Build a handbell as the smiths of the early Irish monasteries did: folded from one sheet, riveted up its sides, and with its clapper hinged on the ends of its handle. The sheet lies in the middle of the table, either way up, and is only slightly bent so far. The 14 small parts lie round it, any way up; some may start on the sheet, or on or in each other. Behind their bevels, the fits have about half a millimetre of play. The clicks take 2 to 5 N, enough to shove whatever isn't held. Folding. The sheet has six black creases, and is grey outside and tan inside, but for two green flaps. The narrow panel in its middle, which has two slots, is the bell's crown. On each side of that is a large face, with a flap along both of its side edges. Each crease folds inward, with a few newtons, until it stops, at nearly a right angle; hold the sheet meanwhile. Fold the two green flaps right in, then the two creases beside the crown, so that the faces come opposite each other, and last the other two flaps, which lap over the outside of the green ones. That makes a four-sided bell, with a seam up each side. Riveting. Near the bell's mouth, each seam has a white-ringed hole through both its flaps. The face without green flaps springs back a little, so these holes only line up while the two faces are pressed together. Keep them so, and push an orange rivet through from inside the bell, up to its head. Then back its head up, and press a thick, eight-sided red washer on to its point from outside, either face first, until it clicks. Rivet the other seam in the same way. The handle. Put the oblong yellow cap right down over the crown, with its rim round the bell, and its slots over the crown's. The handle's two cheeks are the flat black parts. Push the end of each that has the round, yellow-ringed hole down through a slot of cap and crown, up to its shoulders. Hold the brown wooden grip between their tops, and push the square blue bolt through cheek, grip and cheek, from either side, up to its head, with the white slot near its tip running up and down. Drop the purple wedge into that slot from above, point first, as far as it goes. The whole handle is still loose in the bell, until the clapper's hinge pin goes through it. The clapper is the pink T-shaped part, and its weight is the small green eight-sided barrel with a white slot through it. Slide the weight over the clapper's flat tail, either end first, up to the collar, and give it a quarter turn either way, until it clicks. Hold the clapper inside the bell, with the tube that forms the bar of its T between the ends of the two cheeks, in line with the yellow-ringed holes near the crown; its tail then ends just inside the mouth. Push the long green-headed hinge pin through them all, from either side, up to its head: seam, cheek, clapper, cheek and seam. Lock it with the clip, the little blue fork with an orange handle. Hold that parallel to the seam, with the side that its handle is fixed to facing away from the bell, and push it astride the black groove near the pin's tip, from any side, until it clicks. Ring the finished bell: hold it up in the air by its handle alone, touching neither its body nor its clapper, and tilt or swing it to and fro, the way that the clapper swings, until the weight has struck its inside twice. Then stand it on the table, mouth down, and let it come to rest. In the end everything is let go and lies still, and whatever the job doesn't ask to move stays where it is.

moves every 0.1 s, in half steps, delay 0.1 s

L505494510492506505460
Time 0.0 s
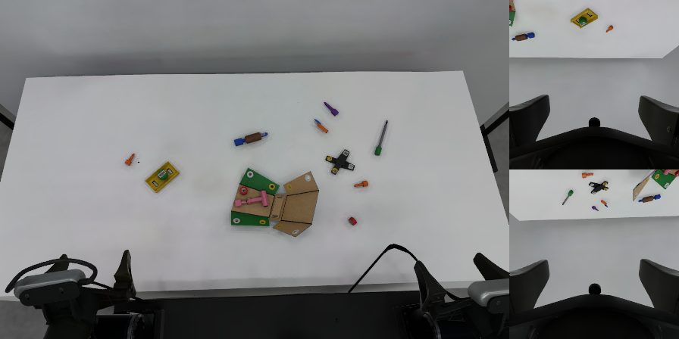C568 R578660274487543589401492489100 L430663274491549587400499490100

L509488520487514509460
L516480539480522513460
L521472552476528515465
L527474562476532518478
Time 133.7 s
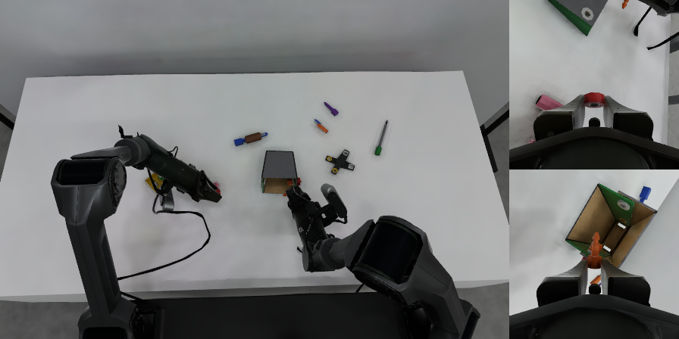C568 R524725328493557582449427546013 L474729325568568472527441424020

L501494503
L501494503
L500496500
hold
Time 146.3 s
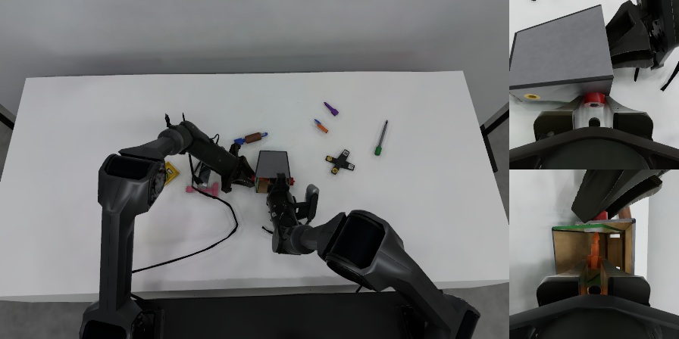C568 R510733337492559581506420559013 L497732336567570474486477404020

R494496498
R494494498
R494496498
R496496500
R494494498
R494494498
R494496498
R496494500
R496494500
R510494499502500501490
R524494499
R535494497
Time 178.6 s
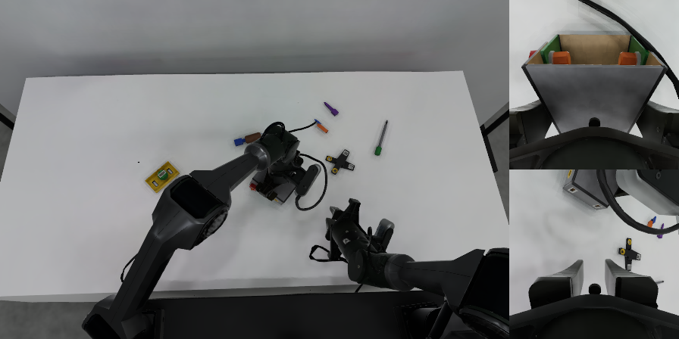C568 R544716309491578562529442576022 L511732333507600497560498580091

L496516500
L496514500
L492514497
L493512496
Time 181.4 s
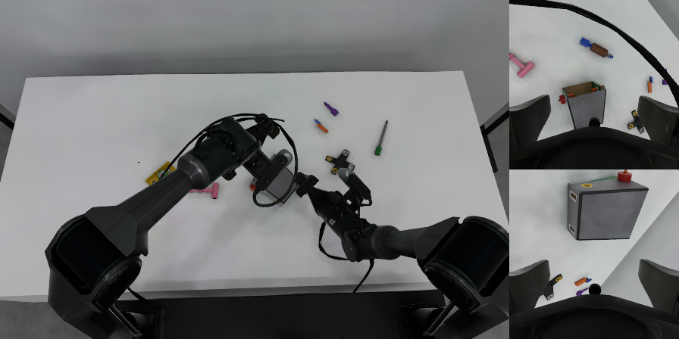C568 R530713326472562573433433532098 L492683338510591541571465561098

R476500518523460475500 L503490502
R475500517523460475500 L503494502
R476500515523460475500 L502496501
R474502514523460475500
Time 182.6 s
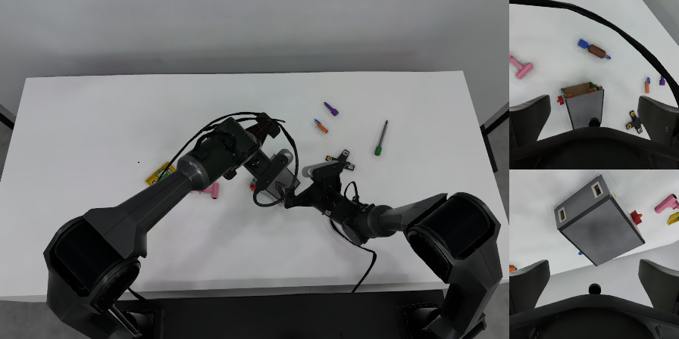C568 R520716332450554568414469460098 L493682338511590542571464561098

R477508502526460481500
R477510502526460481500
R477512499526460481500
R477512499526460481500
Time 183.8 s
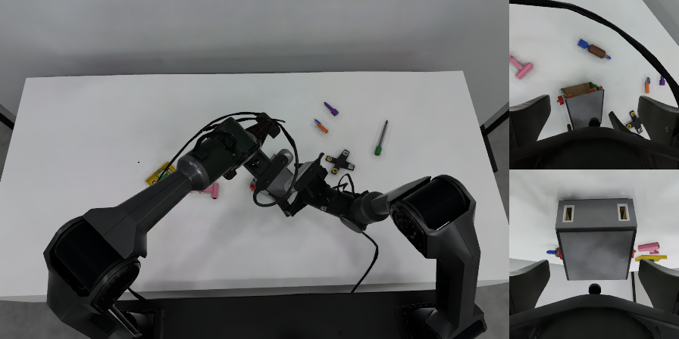C568 R513723333435551557434501424098 L493682338511590542571464561098

R492498497
R492498497
R492498497
R492498497
R493498496
R495498497
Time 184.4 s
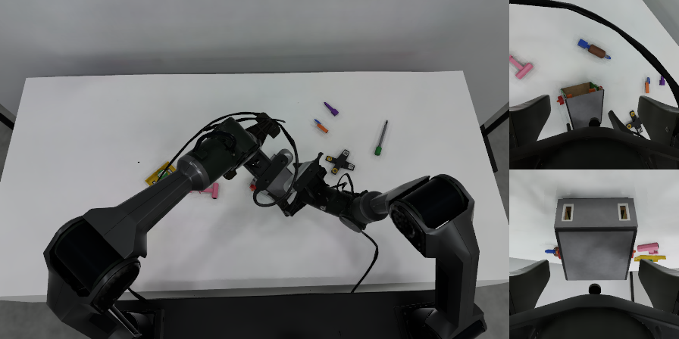C568 R513723333434550556435501424098 L493682338511590542571464561098

hold
hold
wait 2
R487518509
R472534518500498500500
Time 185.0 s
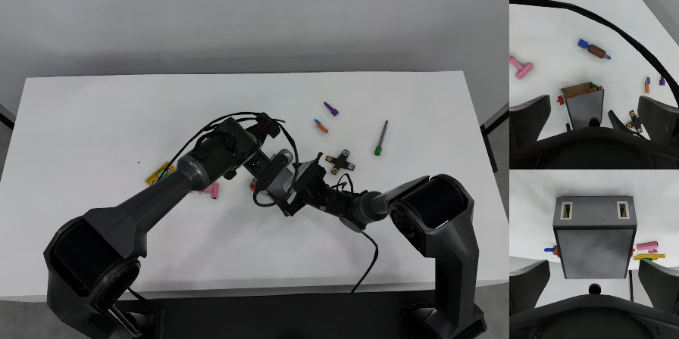C568 R512723333434550556436501424098 L493682338511590542571464561098

R471536519
R475530517
R484520514
R488512511
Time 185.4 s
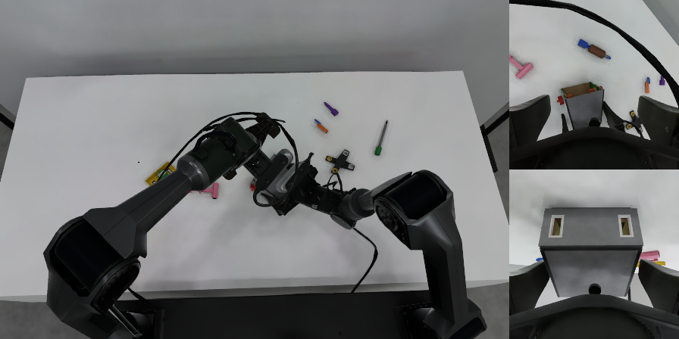C568 R508729335433550555437501422098 L493682338511590542571464561098

R495506508
R497502505
R500500504
R500498504
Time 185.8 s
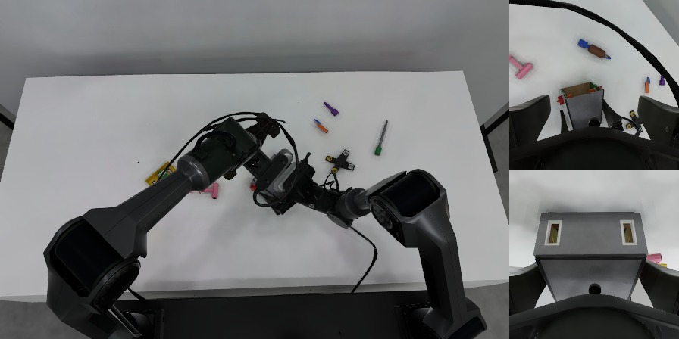C568 R507731336433550555437501422098 L493682338511590542571464561098

R500498504500502500460
R500498504500502500460
R499498502500500500460
R499498502500500500460
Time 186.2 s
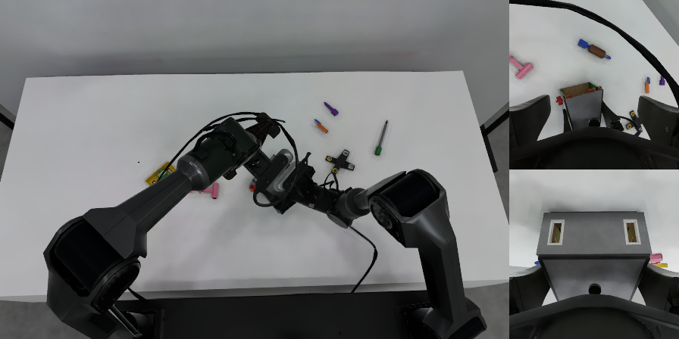C568 R507730336433550555437501422087 L493682338511590542571464561098

R501498503500502500460
hold
hold
hold
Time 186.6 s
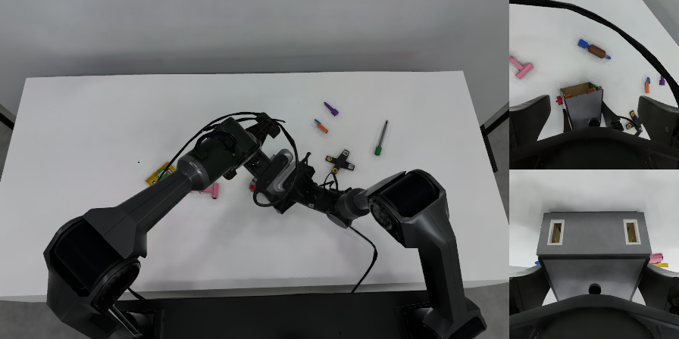C568 R507730337433550555437501423087 L493682338511590542571464561098

hold
R500476500
R501454498
R498432492502496497490
R494416484505490496490
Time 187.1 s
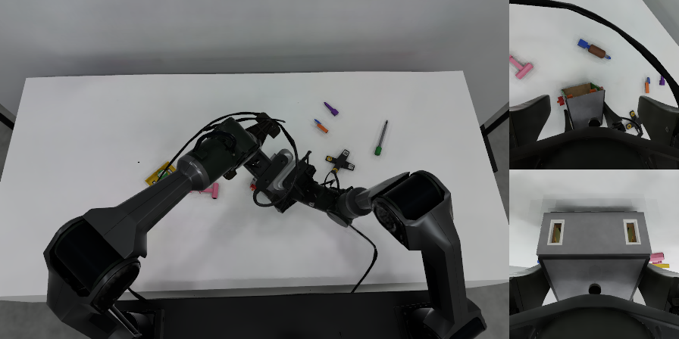C568 R508728337435552555436501423087 L493682338511590542571464561098

R491428466509480487490
R489448450511470479490
R493468441516466472490
R498480437517464470490
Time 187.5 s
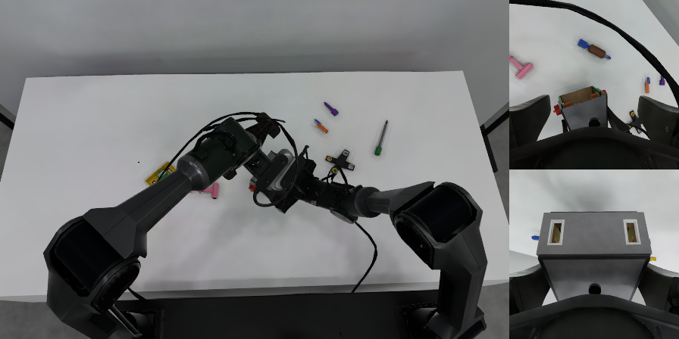C568 R506718332434555551444509417087 L493682338511590542571464561098

R501484439519462470490
R505484444519464470490
R507484448521464471490
R509486449521464471490
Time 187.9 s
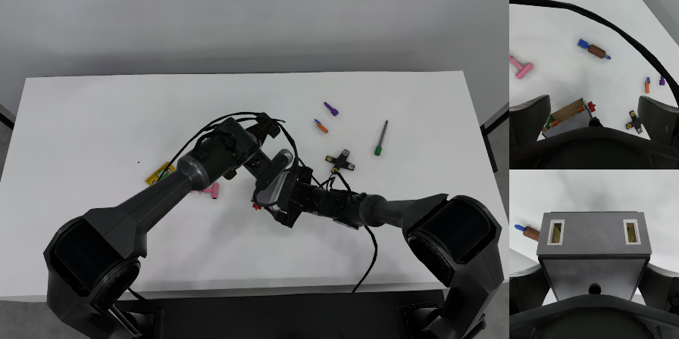C568 R507716323435563543464525410087 L493682338511590542571464561098

R512488451522464469490
R516490453522464469490
R517492459522464469490
R518494464522464469490
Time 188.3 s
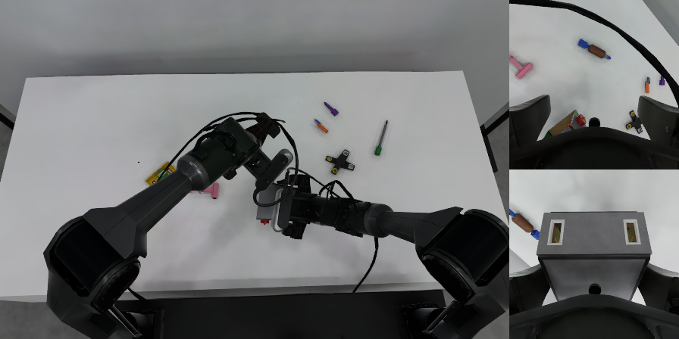C568 R509715315439570538488539409087 L493682338511590542571464561098

R518494469522464469490
R517496473522464469490
R517498480522466469490
R518498483523466467490
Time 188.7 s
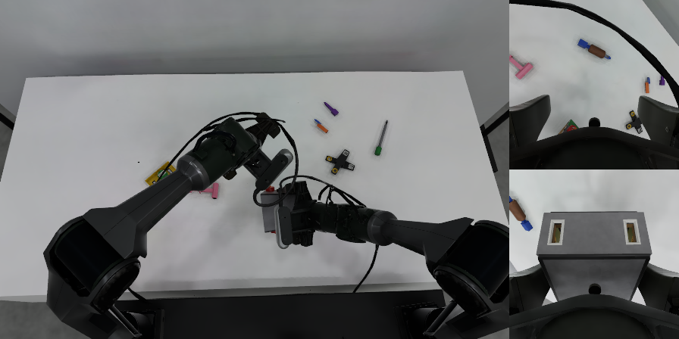C568 R512715310445576535513549414087 L493682338511590542571464561098

R516498489523466467490
R516498494525466469490
R513498501525468469490
R509496508525468469490
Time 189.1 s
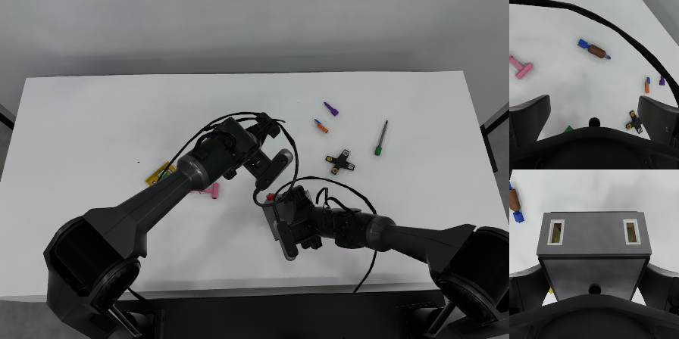C568 R515717308453581534537553424087 L493682338511590542571464561098

R505494515526468467490
R503494518526468467490
R503496521526468467490
R502500523525468464490
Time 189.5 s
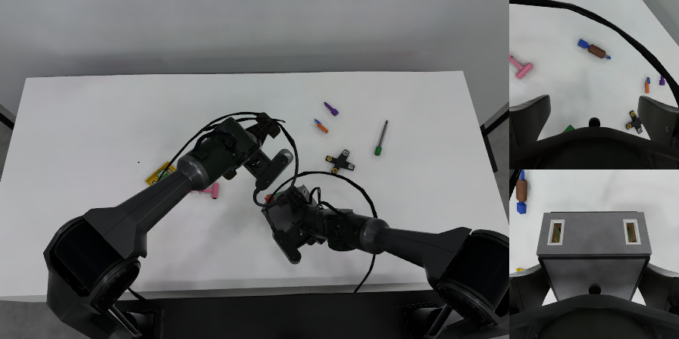C568 R516717309461584537558554439087 L493682338511590542571464561098

R502500527525470464490
R498498529527470462490
R496498533527470462490
R494498534527472462490
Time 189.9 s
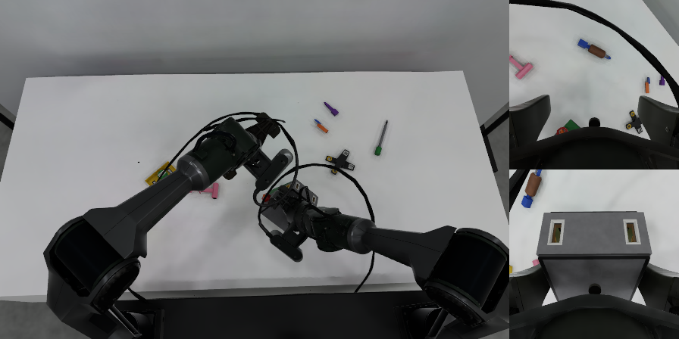C568 R515717313470586542576548457087 L493682338511590542571464561098

R492498538527472462490
R492496538527472462490
R491494540528474461490
R490492538528474461490
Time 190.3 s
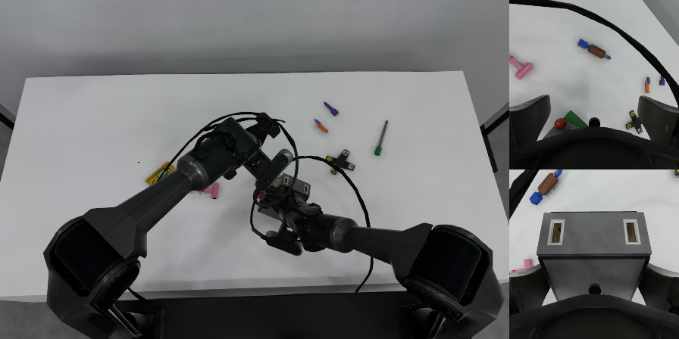C568 R513718318479585549590537475087 L493682338511590542571464561098

R488490540529474459490
R487490539529474459490
R486492541529476459490
R484496540530478460490
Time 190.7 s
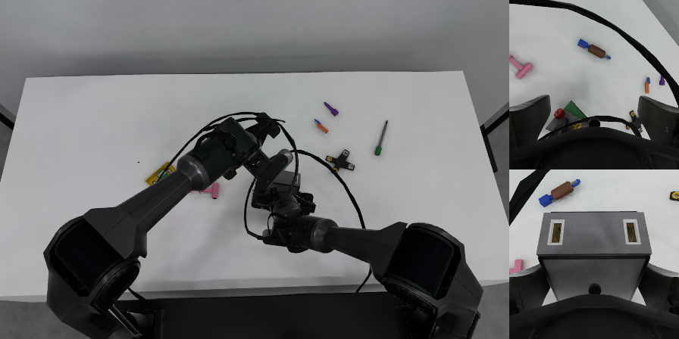C568 R511719323488581557598520493087 L493682338511590542571464561098

R491496530523484472490
R499502521516492482490
R503506514512496489490
R504508512510498492490
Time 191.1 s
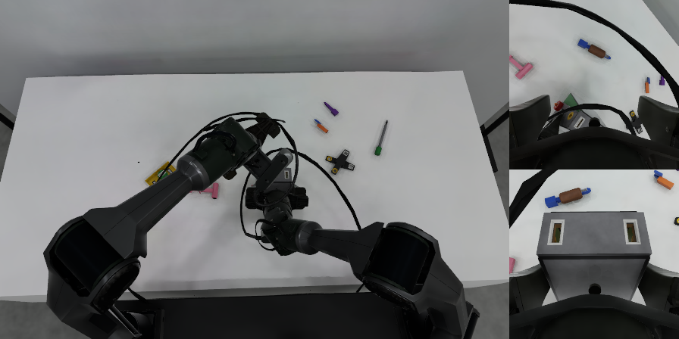C568 R509721326493577563600507503087 L493682338511590542571464561098

R504506512509498494490
R504504512509500494490
R501504513508500495490
R501504513508500495490
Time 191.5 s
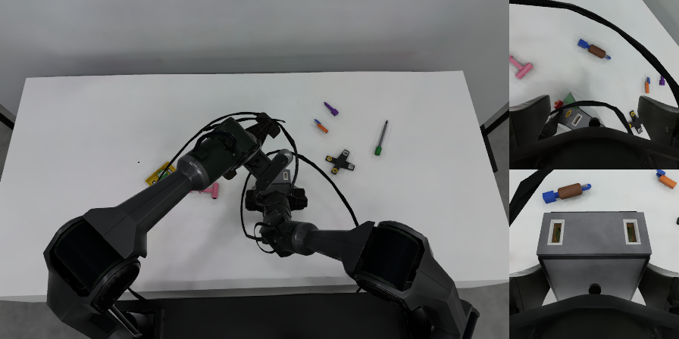C568 R509724326494577564600504505087 L493682338511590542571464561098

R502500511509500497490
R502494511509500497490
R504490512509500497490
R505488510508500495490
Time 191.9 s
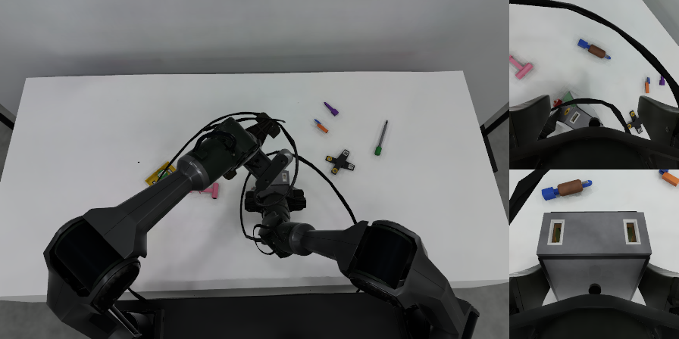C568 R508726327494577564600504505087 L493682338511590542571464561098

R507488512507500497490
R507486512507500497490
R508488510507502497490
R505488508507502497490
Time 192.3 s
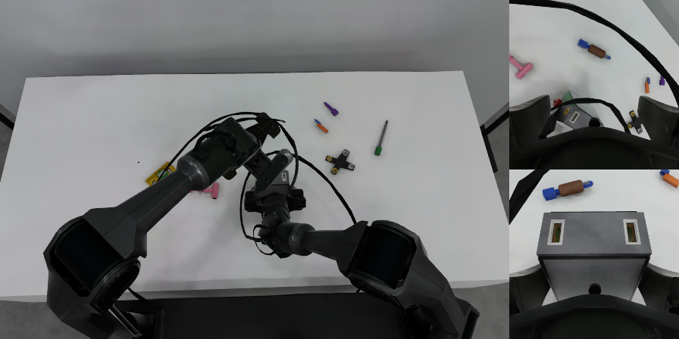C568 R508726327494576565600503506087 L493682338511590542571464561098

R504490505
R502494504
R499496502
hold
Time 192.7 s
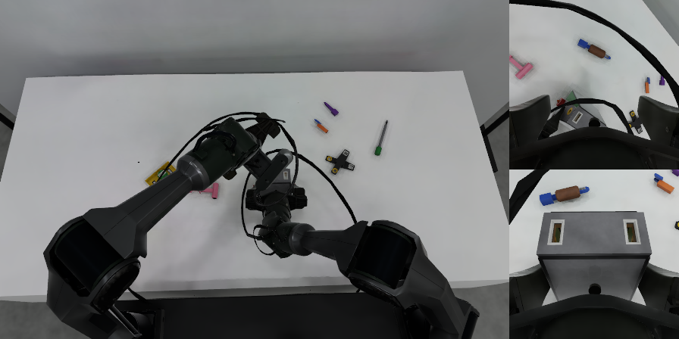C568 R509725328496575566600502505087 L493682338511590542571464561098

hold
R496516502 L476516511501496506460
R492534505502500501490 L454532523502492511460
R493532503 L458532518501492510460
